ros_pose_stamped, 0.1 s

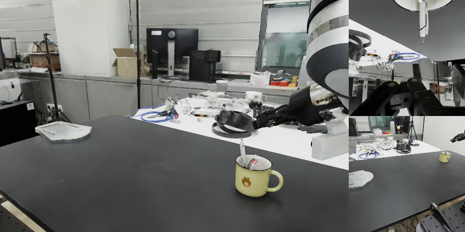R 598 -315 205, 43 72 -55, -85 52 1, 40. Camera 2 -449 399, 79 53 -29, 56 -83 0
pose: {position: {x: 0.5982, y: -0.3147, z: 0.2053}, orientation: {x: -0.430, y: 0.767, z: 0.236, w: 0.414}}
gripper: {position: 0.0403}

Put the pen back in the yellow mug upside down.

pose: {position: {x: 0.5995, y: -0.3157, z: 0.2052}, orientation: {x: -0.432, y: 0.766, z: 0.236, w: 0.413}}
gripper: {position: 0.0398}
